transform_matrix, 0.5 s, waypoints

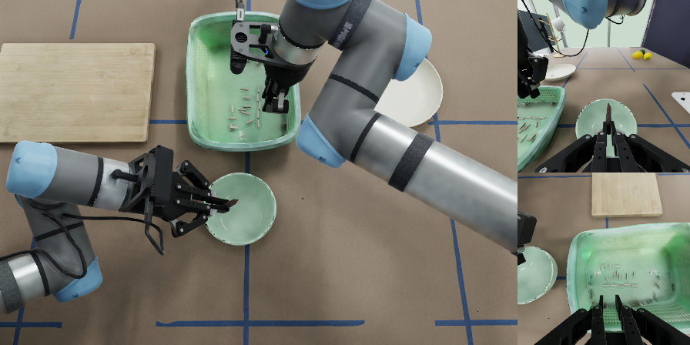R 595 -48 91, 0 20 -98, 100 -1 0, 26. L 393 38 79, -2 -82 -58, -100 2 0, 11. Camera 189 -18 796, 35 -1 -94, -1 -100 1
right matrix: 0.014 1.000 0.000 0.595 0.979 -0.013 0.203 -0.048 0.203 -0.003 -0.979 0.091; gripper: 0.026
left matrix: -0.006 -1.000 -0.016 0.393 -0.575 0.016 -0.818 0.038 0.818 0.005 -0.575 0.079; gripper: 0.011

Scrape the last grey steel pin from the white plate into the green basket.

right matrix: 0.013 1.000 0.003 0.648 0.998 -0.013 0.054 -0.185 0.054 0.003 -0.999 0.138
left matrix: -0.007 -1.000 -0.014 0.393 -0.574 0.015 -0.819 0.038 0.819 0.002 -0.574 0.079; gripper: 0.000
